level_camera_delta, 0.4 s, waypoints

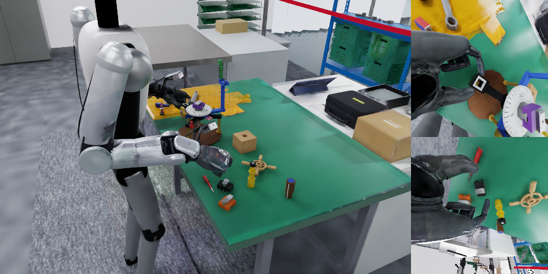R 53 683 965, 20 91 37, 96 -11 -25, 59, tips 84 123 77, 42 146 148, 26 99 68, 2 107 72, -20 113 68. L -97 666 1438, 50 35 -79, -85 0 -53, 30, tips 51 -124 90, 6 -132 147, -8 -97 68, -29 -99 69, -49 -97 67. Camera 768, 0 51 86, 100 0 0

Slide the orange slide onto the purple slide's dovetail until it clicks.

R522543382517550506505t500500500i500499500m500500500r500500500 L500500500500500500470t500500500i500500500l500500500
